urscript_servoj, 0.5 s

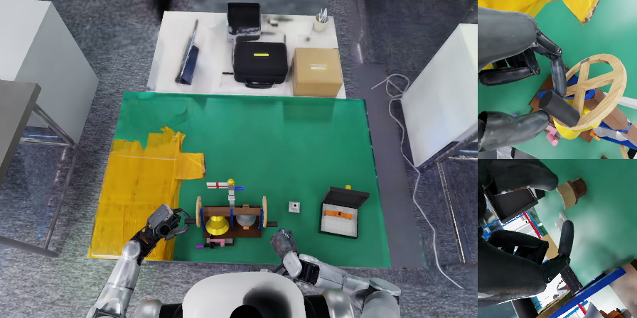R joints -21 -32 71 -108 70 42 33, 292 -175 43, 36 -42 -83, 77 64 1, 36, tips 74 130 69, 41 136 144, 26 99 68, 2 107 71, -20 113 68. L joints -6 25 -18 -89 22 -23 10, 363 184 155, -4 -98 -21, -100 3 9, 19, tips 47 -127 83, 6 -127 145, -8 -97 68, -29 -99 69, -49 -98 67. Camera 79 14 1326, 41 -2 -91, -3 -100 1
servoj([-0.3700, -0.5531, 1.2372, -1.8776, 1.2188, 0.7315, 0.5842]) # right
rq_move(167) # right
set_thumb([0.074, 0.130, 0.069]) # right
set_index([0.041, 0.136, 0.144]) # right
set_middle([0.026, 0.099, 0.068]) # right
set_ring([0.002, 0.107, 0.071]) # right
set_little([-0.020, 0.113, 0.068]) # right
servoj([-0.1083, 0.4432, -0.3164, -1.5453, 0.3889, -0.3984, 0.1745]) # left
rq_move(203) # left
set_thumb([0.047, -0.127, 0.083]) # left
set_index([0.006, -0.127, 0.145]) # left
set_middle([-0.008, -0.097, 0.068]) # left
set_ring([-0.029, -0.099, 0.069]) # left
set_little([-0.049, -0.098, 0.067]) # left

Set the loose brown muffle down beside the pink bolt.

servoj([-0.3107, -0.5352, 1.1624, -1.8789, 1.3031, 0.7486, 0.5104]) # right
rq_move(155) # right
set_index([0.041, 0.135, 0.144]) # right
servoj([-0.0975, 0.4337, -0.3337, -1.4756, 0.3486, -0.4047, 0.0873]) # left
rq_move(255) # left
set_thumb([0.048, -0.126, 0.084]) # left
set_index([0.007, -0.126, 0.145]) # left
